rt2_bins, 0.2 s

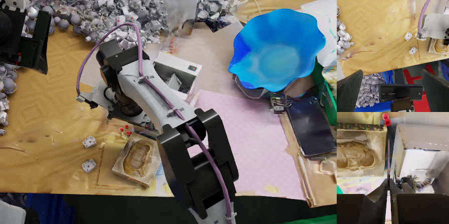R 328 57 79, 9 5 -99, 99 -5 9, 3. L 274 277 317, 49 0 -87, 1 -100 0, 87. Camera -63 -99 802, 52 14 -84, 26 -97 0

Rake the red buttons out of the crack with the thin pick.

0 128 131 125 126 130 125 255 128 128 128 128 128 128 0
